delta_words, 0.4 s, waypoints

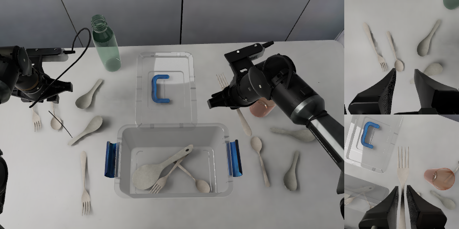R 153 651 329, -9 96 27, 94 0 34, 15. L -336 706 358, -5 99 13, 99 3 11, 32. Camera 834, 0 92 40, 100 0 0

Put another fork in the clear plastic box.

R left 3 up 7 near 4 tipaway 1 ccw 1 tipleft 1 close 15 L left 60 down 19 away 32 tipnear 1 ccw 8 tipright 1 close 1
